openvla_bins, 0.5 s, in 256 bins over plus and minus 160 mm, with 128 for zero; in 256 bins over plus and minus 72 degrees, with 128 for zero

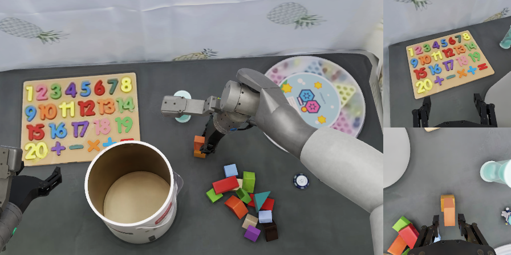R 32 33 1138, -27 33 90, 16 -91 38, 31. L -319 87 995, 13 -50 86, 99 15 -7, 72. Camera 1149, 0 -38 -92

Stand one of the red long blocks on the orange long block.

135 121 106 128 128 128 134 128 128 128 128 128 128 255
